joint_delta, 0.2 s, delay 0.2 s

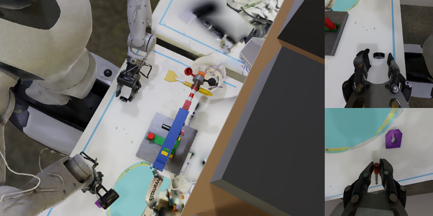R joints 25 -44 -80 -117 74 26 -18, 259 -327 14, 15 -6 -99, -36 -93 0, 15. L joints 71 -40 -19 -101 76 -22 7, 186 37 27, 6 -86 -50, -100 -8 1, 48. Camera 508 -254 1199, -13 26 -96, 90 44 0

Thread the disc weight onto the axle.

R500500500500500500500485 L498486503509504503495497
